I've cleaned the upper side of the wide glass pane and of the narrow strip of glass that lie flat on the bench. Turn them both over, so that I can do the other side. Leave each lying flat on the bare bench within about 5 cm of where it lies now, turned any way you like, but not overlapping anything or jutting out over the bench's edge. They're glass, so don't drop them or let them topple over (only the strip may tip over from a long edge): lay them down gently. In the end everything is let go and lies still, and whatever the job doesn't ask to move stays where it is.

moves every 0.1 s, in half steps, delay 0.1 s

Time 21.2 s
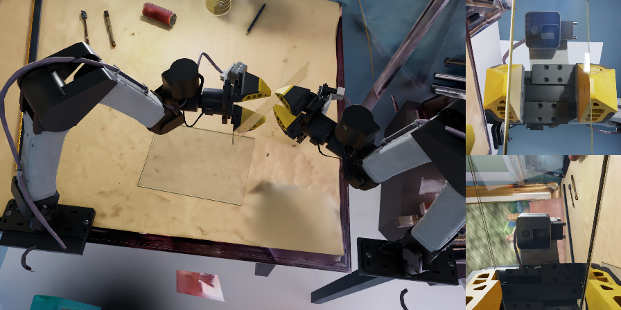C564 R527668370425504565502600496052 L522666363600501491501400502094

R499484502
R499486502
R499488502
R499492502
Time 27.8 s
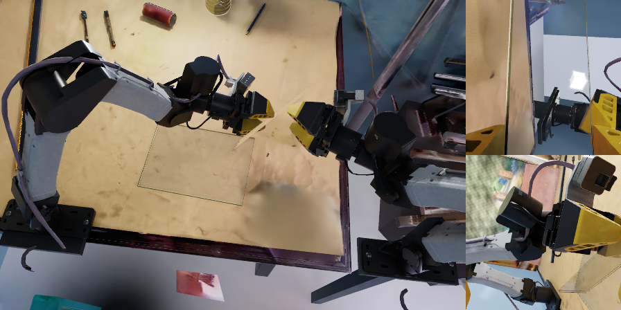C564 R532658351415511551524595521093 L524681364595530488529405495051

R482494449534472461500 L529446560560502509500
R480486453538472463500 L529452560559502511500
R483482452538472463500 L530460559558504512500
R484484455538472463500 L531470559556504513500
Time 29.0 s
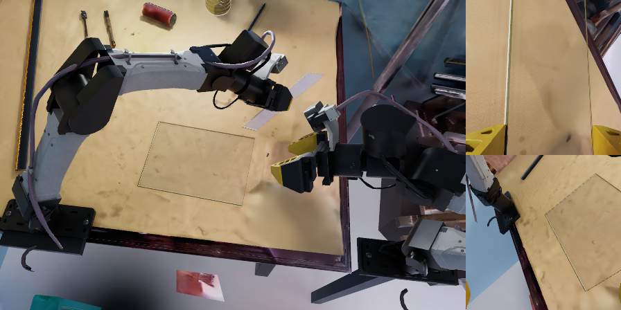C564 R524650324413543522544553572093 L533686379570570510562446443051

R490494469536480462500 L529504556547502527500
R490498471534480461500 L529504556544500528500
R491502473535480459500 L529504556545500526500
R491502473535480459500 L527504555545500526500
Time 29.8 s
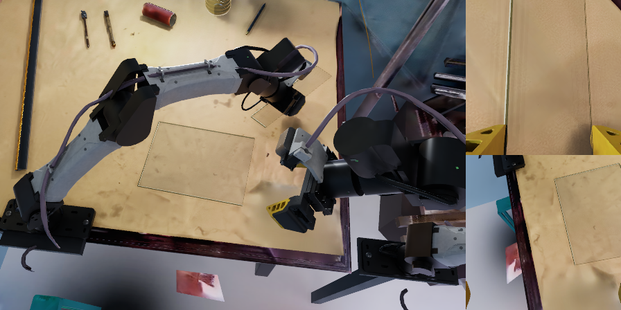C564 R520643308426566516531513594093 L539695388547582533568490428051

R497512505518496480500 L509514528518498504500
R505520513511502485500 L507516523513498502500
R505522509507502486500 L507522519509498500500
R504524506504502487500 L504528515507498499500
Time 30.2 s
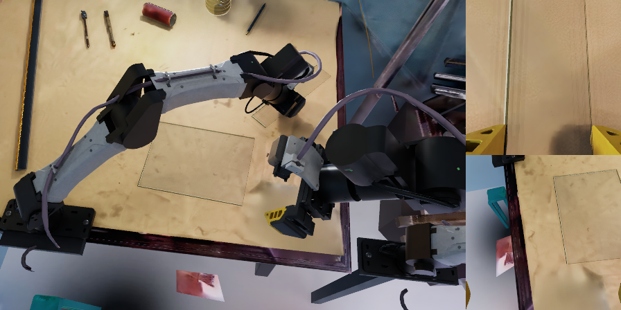C564 R519641306429568519528503596093 L540698390544581539568497427051

R504524506504500487500 L501532512504496500500
R505524504503500488500 L497536507
R503524504502500487500 L498526508
R503524504502500487500 L498526508
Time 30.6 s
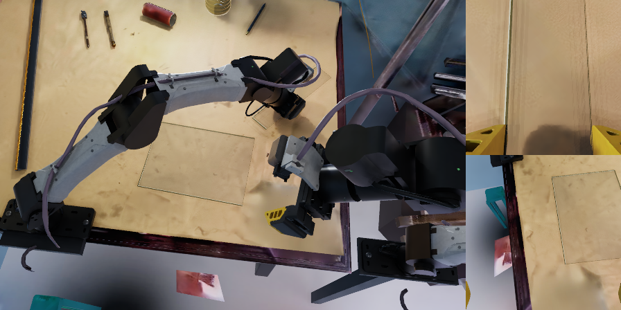C564 R519641307429568519528502596093 L541701391545580540568498427051

R505524504502500487500 L498526508
R505524504502500487500 L498530508
R503524504502500487500 L497534507
R503524504502500487500 L498528508
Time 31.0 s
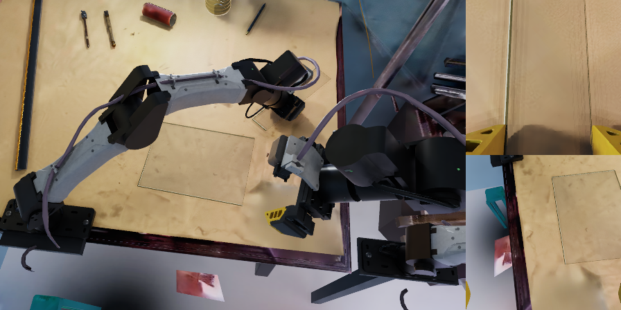C564 R519641307429568519528502596093 L541703391545580540568498427051

R505524504502500487500 L497522507
R503524504502500487500 L497522507
R503524504502500487500 L497522507
R505524504502500487500 L497522507
R505524504502500487500 L497522507
R503524504502500487500 L497522507
R503524504502500487500 L497522507
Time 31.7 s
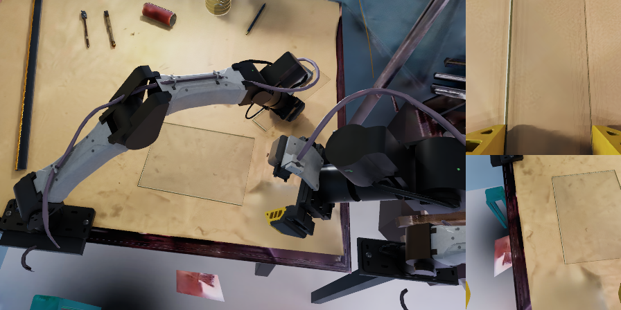C564 R519641307429568519528502596093 L541703391545580540568498427051

R505524504502500487500 L496520505
R505524504502500487500 L495520502
R503524504502500487500 L495520502
R503524504502502487500 L495520502
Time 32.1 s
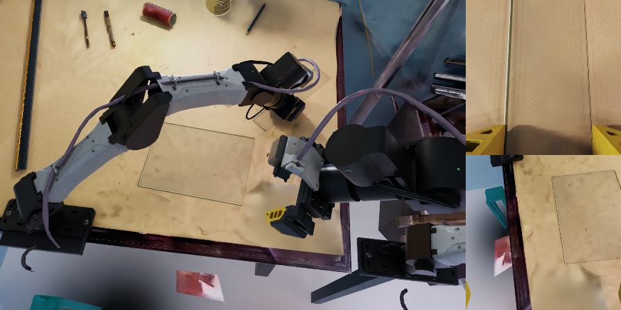C564 R519641307429568519528502596093 L541703392545579542569499427051

R505524504502502487500 L495520502
R505524504502502487500 L495520502
R503524504502500487500 L495520502
R503524504502500487500 L495520502
R503524504502500487500 L495520502
R503524504502500487500 L495520502
R503524504502500487500 L495520502
R503520504501502489500 L495520502
R503510504501502494500 L495520502
L495520502
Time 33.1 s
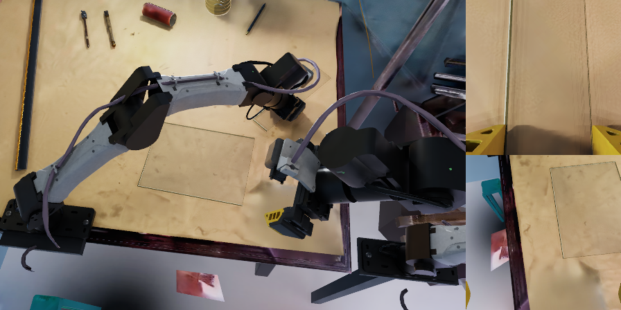C564 R519644307432571520528501596093 L541703392545579542569499428051

L496520500
L495520502
L495520502498500504540
L495520502498500504540
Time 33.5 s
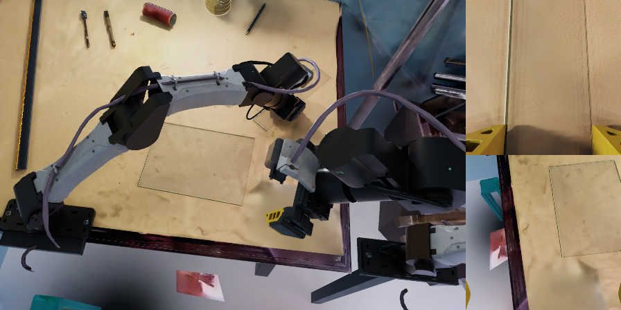C564 R519644307433571520529500596093 L541703392545579542569499428060

L500500500500500500524
L500500500
hold
hold
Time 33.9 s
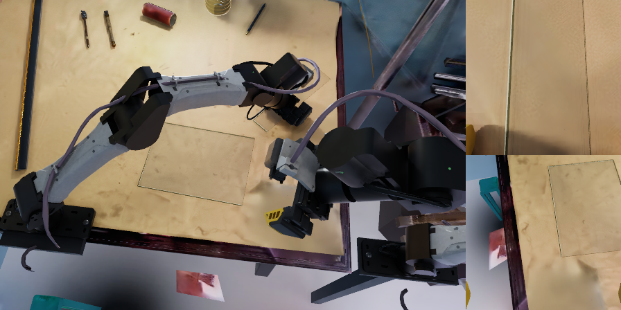C564 R519644307433571520529500596093 L542703392545578543569499428093

hold
L495480496
L493460492
L487442489
L485422486500504500500
L473410478502510501500
L465398472503518499500
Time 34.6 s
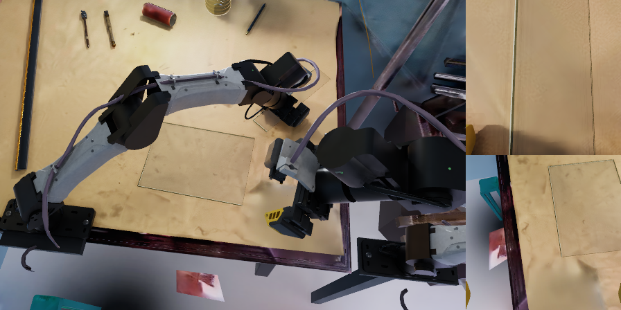C564 R519644307433571520529500596093 L539703391542581541569500428093

L453390464503528499500
L447382462502536496500
L465384470504532491500
L463386476504534491500
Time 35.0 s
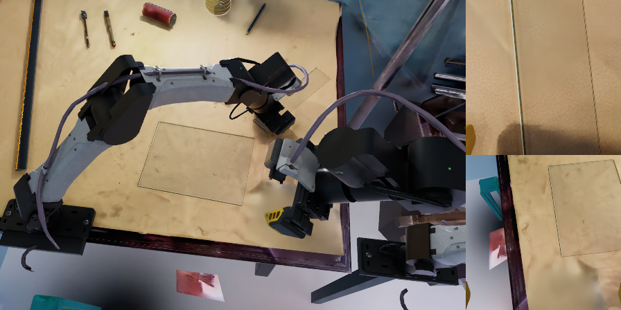C564 R519644307433571520529500596093 L529700383539586532560503420093

L453396473503536493500
L455406474503534495500
L450404470503538495500
L447402463503540495500
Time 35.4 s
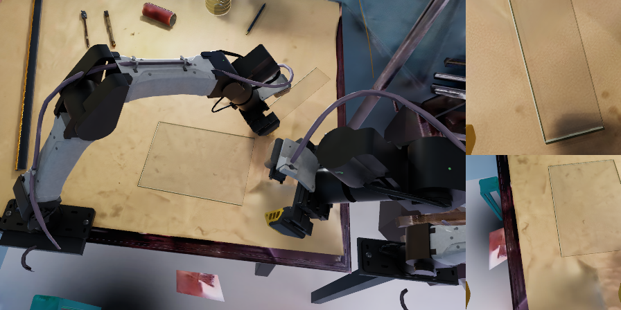C564 R519644307433571520529500596093 L520695378540588524548503412093

L451408468503536495500
L453406469503538493500
L447410463503540495500
L449416467503536495500
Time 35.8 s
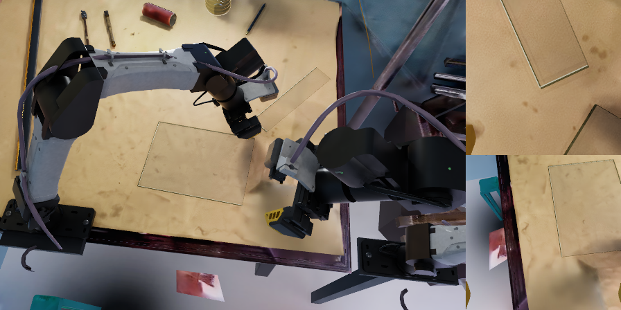C564 R519644307433571520529500596093 L510690372538591514532502405093

L451414468503538493500
L445414463503540493500
L449422467503536493500
L449420467504538491500
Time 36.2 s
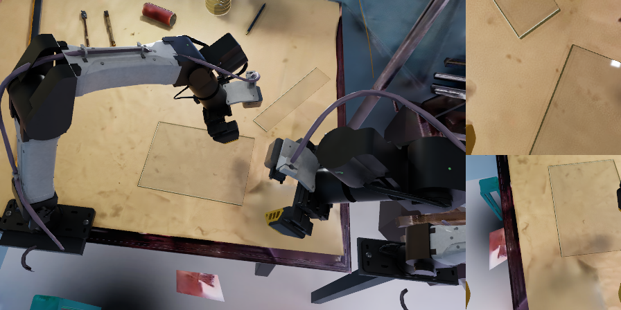C564 R519644307433571520529500596093 L499686366534594505516499401093

L450424465503538493500
L450428465503536493500
L473434478504526487500
L477438483504522487500
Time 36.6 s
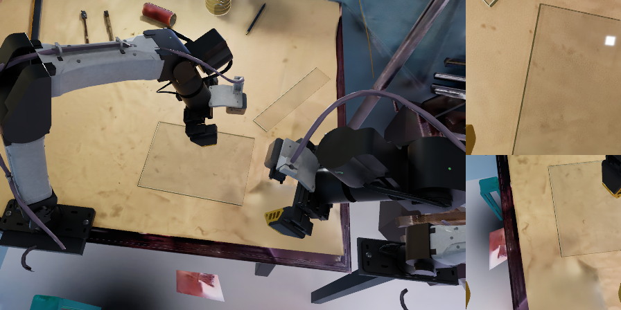C564 R519644307433571520529500596093 L491682361530595498500498400093

L476444482503520490500
L472444480503520490500
L479442483503518488500
L482444487504514487500
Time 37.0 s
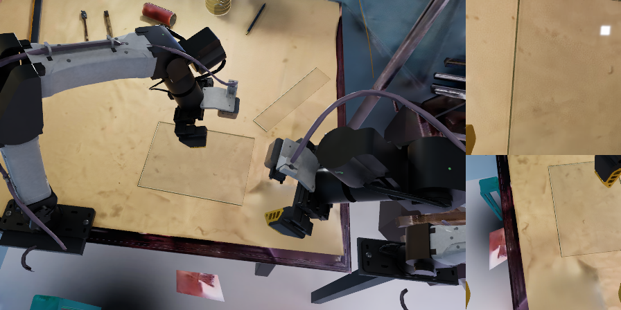C564 R519644307433571520529500596093 L486680359528596494491496400093

L485446489504512487500
L484448488504512487500
L484450488503512488500
L484450488503510488500
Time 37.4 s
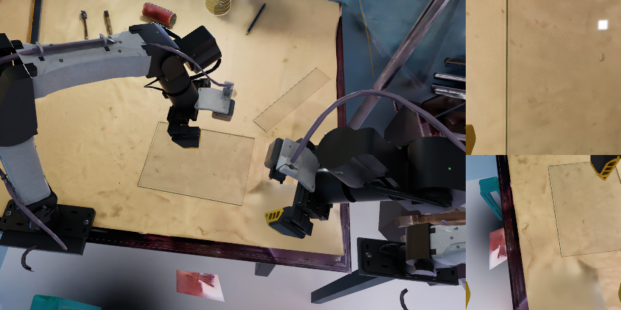C564 R519644307433571520529500596093 L484679357526596492486495401093

L489450490504508487500
L495452493502506486500
L496454494502504486500
L498454495502502486500
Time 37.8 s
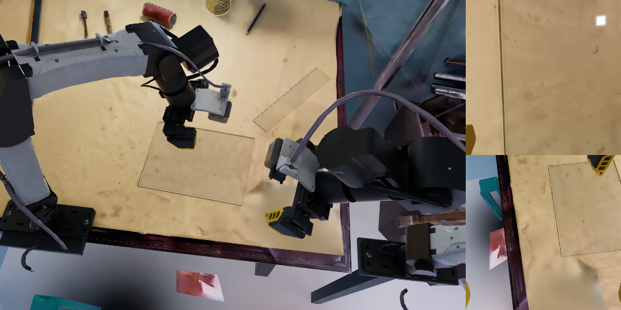C564 R519644307433571520529500596093 L482678356525596491483495402093

L500456496505502485500
L500456496505502485500
L499454497504502487500
L501454498505502485500
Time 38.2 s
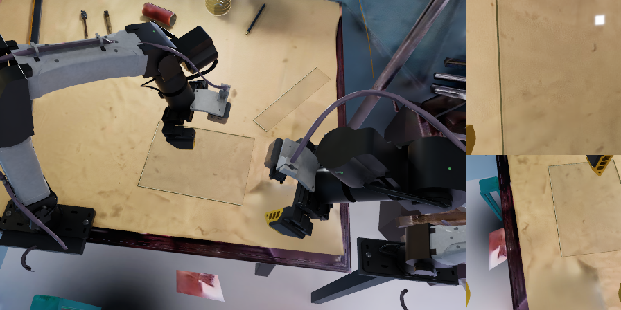C564 R519644307433571520529500596093 L482678356525596490483495402093

L503452499505502485500
L501452498505502485500
L501452498505502485500
L501452498505502485500
L501452498505502485500
L501452498505502485500
L501458498504502487500
L501474498503502490500
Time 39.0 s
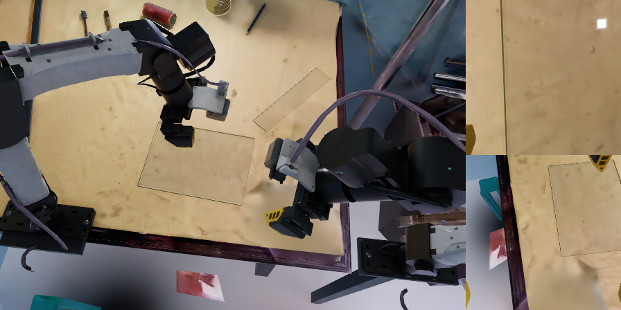C564 R519644307433571520529500596093 L482675356529595492482497402093

L501490498
hold
hold
L501528507494500499500
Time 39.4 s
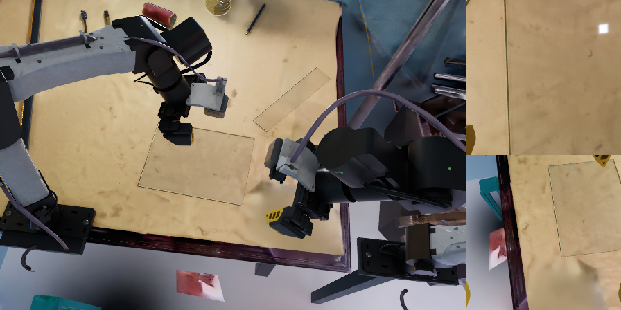C564 R519644307433571520529500596093 L482673356531595492482498402093

L502556514488500501500
L500564513488500503500
L501584512481502507500
L502594510479502508500
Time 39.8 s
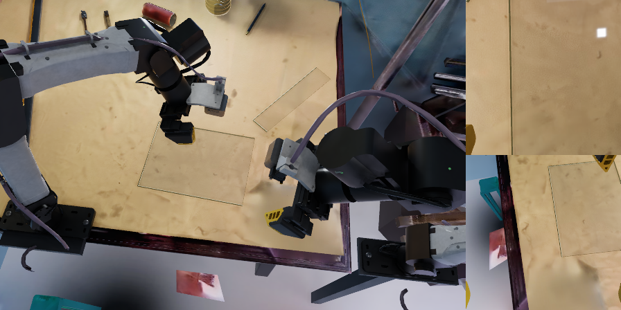C564 R519644307433571520529500596093 L482678359533594490482495402093

L502578510484502506500
L500576504486502507500
L503568504488502503500
L502558501489502504500
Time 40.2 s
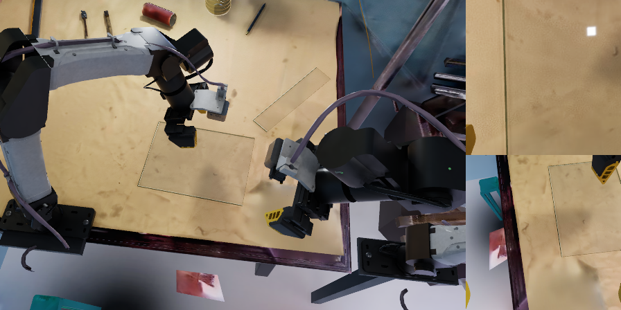C564 R519644307433571520529500596093 L483688361531594484482489402093

L496558498488502506500
L499554497491502505500
L499546497494500504500
L496546494493500505500
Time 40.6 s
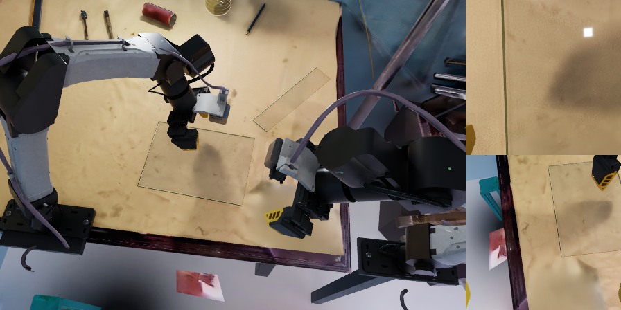C564 R519644307433571520529500596093 L483694362531593481482487403093

L496544494494500504500
L496544494496500505500
L495540493493500505500
L496538494495500506500
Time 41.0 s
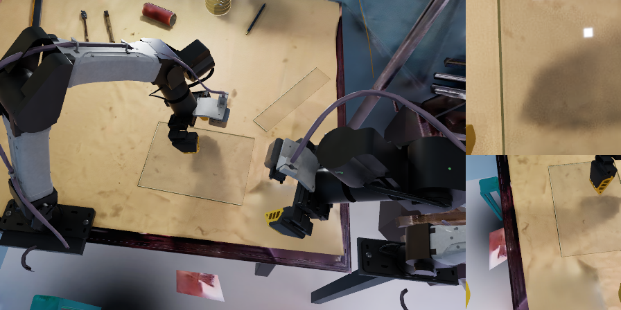C564 R519644307433571520529500596093 L483697361531593481481486403093

L497540496496500505500
L495542496496500505500
L495544493495500506500
L495538493493500505500
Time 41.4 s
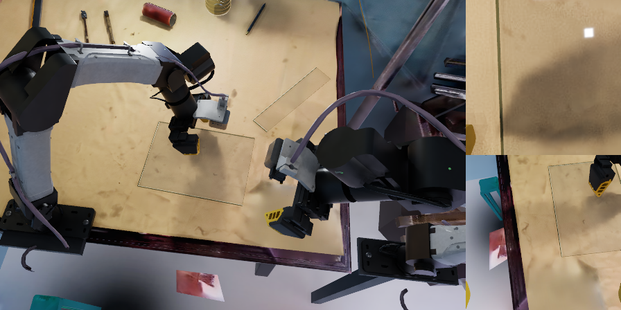C564 R519644307433571520529500596093 L483699362532593481481487403093

L495530493495500506500
L496526494495500506500
L495526496496500505500
L495526496496500505500
L495526496496500505500
L495524496496500505500
L495524496496500505500
L495524496496500505500
L495524496496500505500
L495524496496500505500
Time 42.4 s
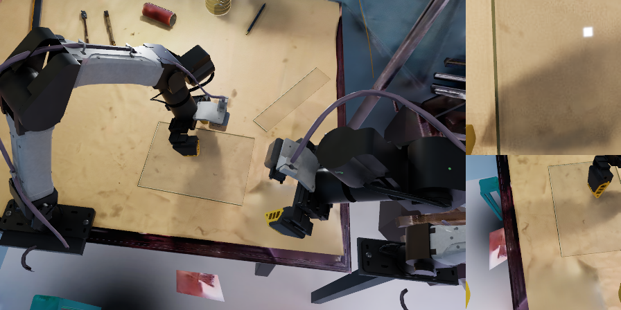C564 R519644307433572520529500596093 L483700361531593481481486403093

L495520496496500505500
L497514496
L499510497
L499510497
L497508488489500504500
L495506478482500505500
L497504474480500504500
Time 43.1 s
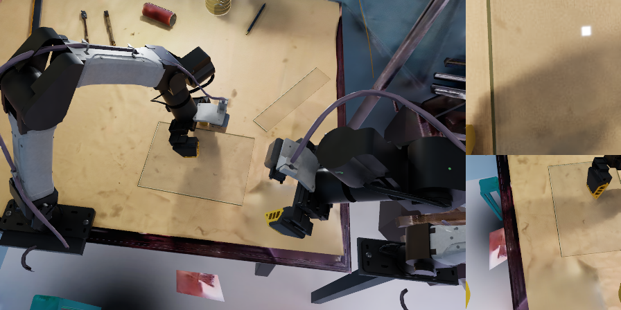C564 R519644307433572520529500596093 L483702361530593479482484403093

L497504470480500506500
L499506471485500504500
L500508473489500504500
L496510471491498505500
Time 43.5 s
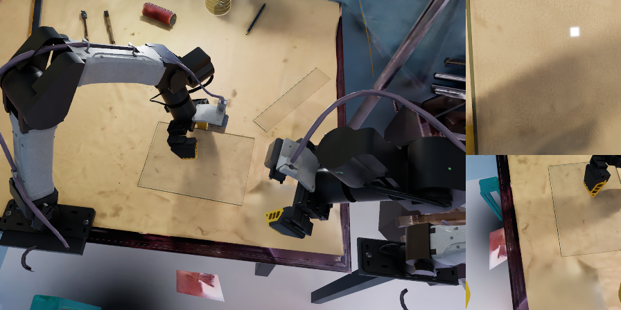C564 R519644307433572520529500596093 L482701359529592474482478404093

L495510469491498505500
L492510461491498505500
L490510455490498506500
L491510449490500506500
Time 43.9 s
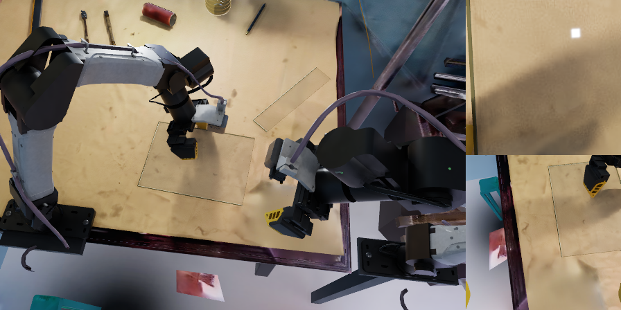C564 R519644307433572520529500596093 L482701358531592474482479404093

L489508444488500507500
L490508433488502507500
L491508427488502507500
L492508419488502507500
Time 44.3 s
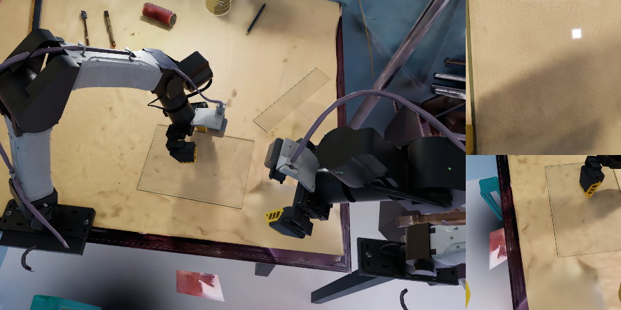C564 R519644307433572520529500596093 L482701356531592475481480404093

L493508412488504507500
L494508411488504507500
L500500500500500500500
L500500500500500500500
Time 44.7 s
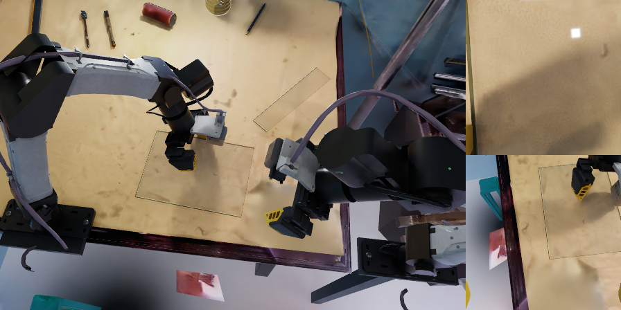C564 R519644307433572520529500596093 L482701351530592475479481404093

L504500506
L503500504
hold
L502502496496500503500
L503502490496498505500
L505504485493498505500
L506504483492496507500
L506506478489496508500
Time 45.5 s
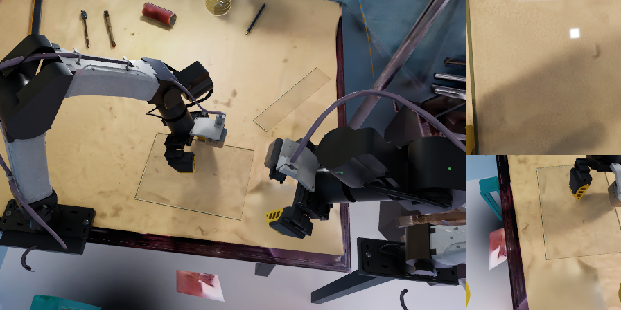C564 R519644307433572520529500596093 L482701350531592474479480404093

L507506472489496508500
L506508463489498508500
L508508455489498508500
L507508444490502506500
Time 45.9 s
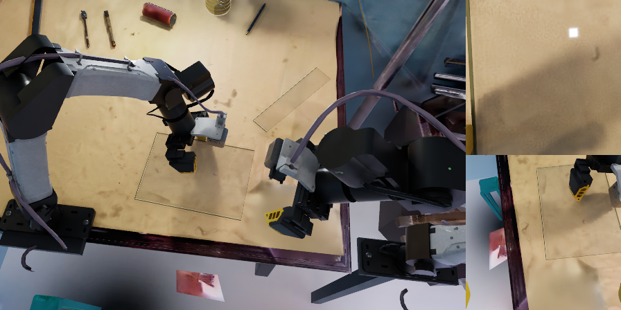C564 R519644307433572520529500596093 L482701350530592474481479404093

L505508434488504506500
L500508429488504506500
L497508428487504505500
L496508425487504505500
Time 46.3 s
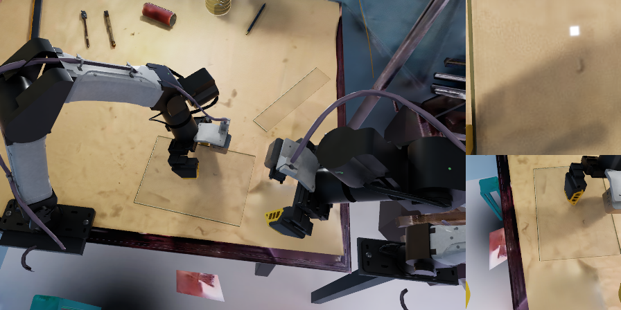C564 R519644307433572520529500596093 L484701346529592475480480404094

L494506424486502507500
L492506423486502507500
L492506423486502507500
L491506425486504507500
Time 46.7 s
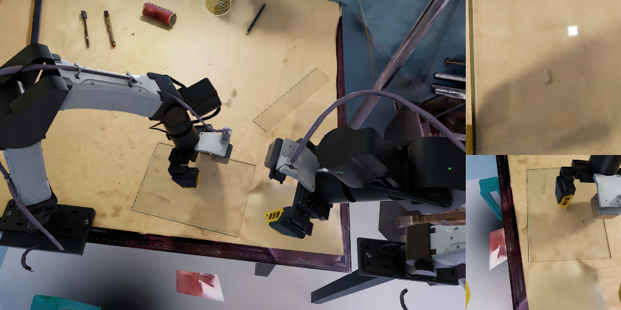C564 R519644307433572520529500596093 L484701340529592475478481404094

L491506425486504507500
L491506427486502507500
L489506426486502507500
L490506424486502507500
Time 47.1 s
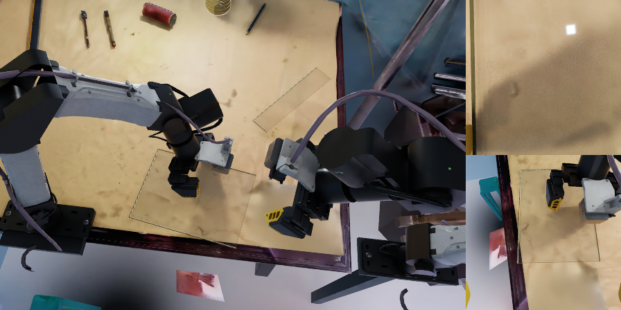C564 R519644307433572520529500596093 L485701334528593474476481405094

L489506426486504507500
L489506426486504507500
L486506427486502507500
L487508425486502507500
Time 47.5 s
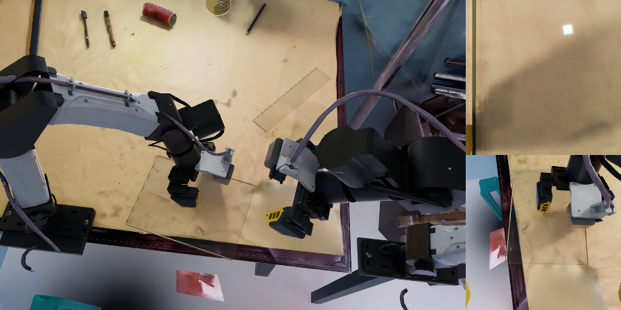C564 R519644307433572520529500596093 L485701328527593474474481405094

L485508424485502508500
L484508426485504508500
L484506426485504508500
L483508428485504508500
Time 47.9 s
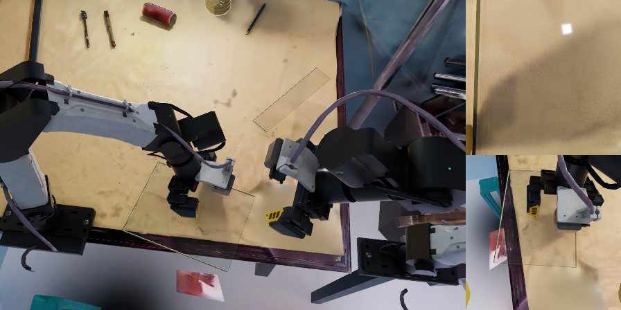C564 R519644307433572520529500596093 L485701323527593473473481406094

L484508432485502508500
L483508439485502508500
L481508447487502509500
L481508447485502508500
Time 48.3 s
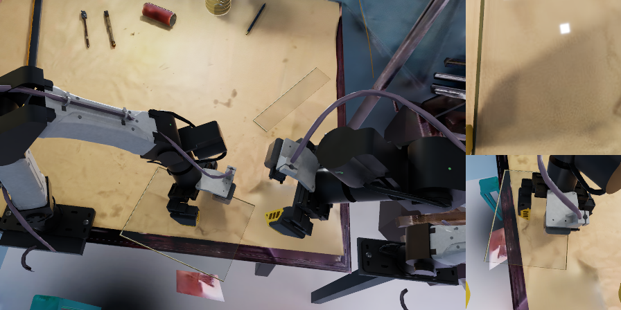C564 R519644307433572520529500596093 L486701318527593473472481406094

L482508445486502507500
L481508442488502507500
L481508442487504509500
L480508448487502509500
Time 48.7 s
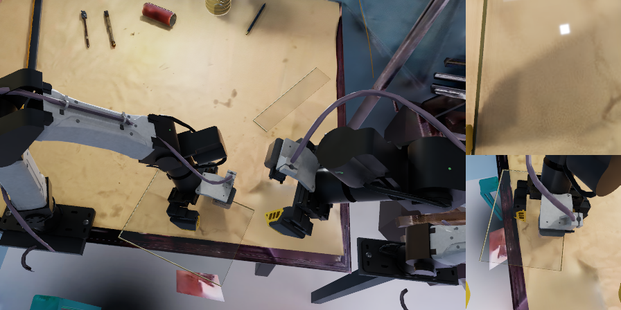C564 R519644307433572520529500596093 L486701316527592473471481406094

L480508457487502509500
L480508459487502509500
L481508462487502509500
L481508462487502509500
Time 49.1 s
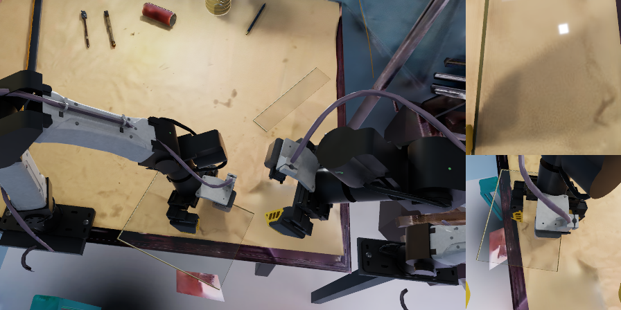C564 R519644307433572520529500596093 L486701315527592473471481406094

L481506462488502507500
L482506463488502507500
L481508462488502507500
R517496506502500501500 L479508457487502509500
R536490513503502504500 L475508450487502509500
R552484516502502505500 L473506449487502509500
R561484520502504505500 L474506452488502507500
R562498519501502503500 L480504464488500507500
R558506517502500501500 L484504473490500506500
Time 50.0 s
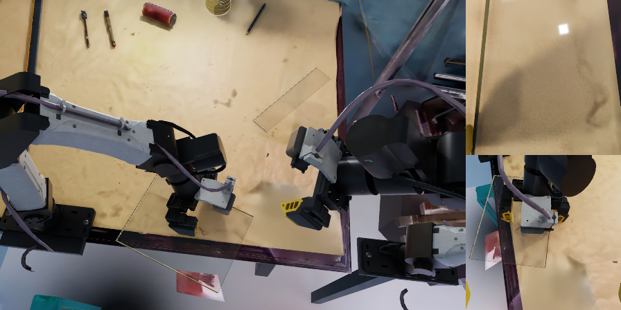C564 R527639310431568524532500595093 L486701313527592473470481406094

R558506514500500500500 L492498485496500505500
R556504513500498500500 L497492496498500504500
R554504512499498502500 L500474500504500502500
R555504511501496503500 L504456506512498499500
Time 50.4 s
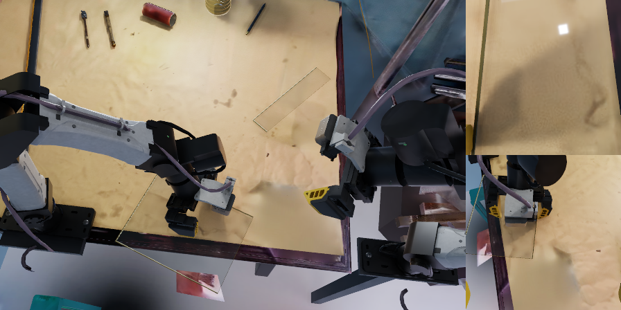C564 R537636314430566527536500593093 L485701313526593473471481406094

R554504508499496502500 L506436501521498492500
R552504507499494502500 L510416494532500484500
R530506501500492500500 L510414483541498480500
R510506494500490500500 L501426479545496479500
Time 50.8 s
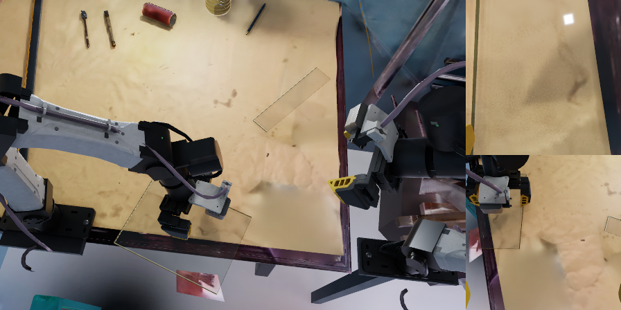C564 R546635318430565530539500592093 L483696311524595480468488406094

R499506488499490502500 L484452473549492481500
R502508492499494502500 L469472472552488485500
R503508495 L469478472554486484500
R502510496 L474472476557484478500
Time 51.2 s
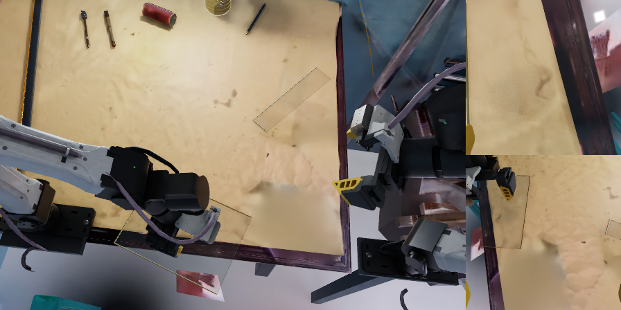C564 R547634317428564528536499593093 L479690302530595499463511408094

R502512496 L477468478556482476500
R504512497 L478466481555482473500
R503512499 L478464481556482471500
R501512498 L477466478555482469500
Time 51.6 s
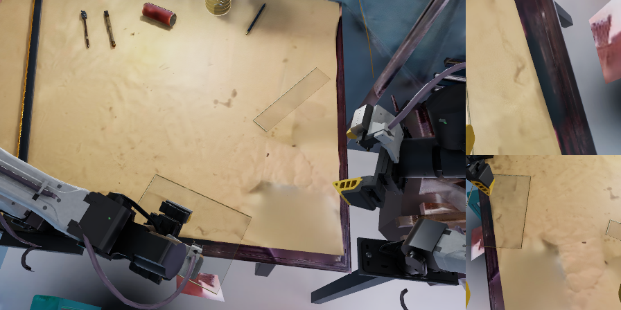C564 R547634317428564528536499593093 L473690293536590523462537415094

R501512498 L481468475555482469500
R502512496 L490462471552484465500
R504512497 L502452459548486456500
R504512497 L506450450543490452500
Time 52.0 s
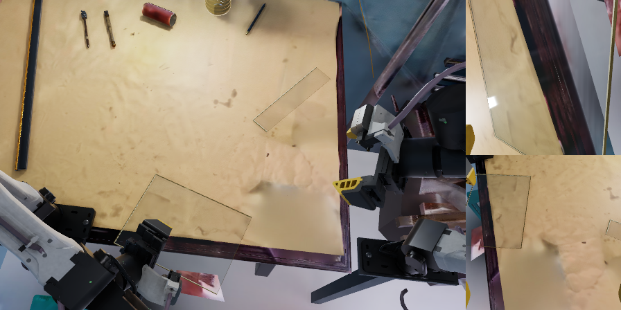C564 R547634317428564528536499593093 L464690288538578550462562431094

R501512498 L509462453540492453500
R501512498 L511474454537494451500
R501512498 L518492462534496452500
R504512497 L521502466529500454500
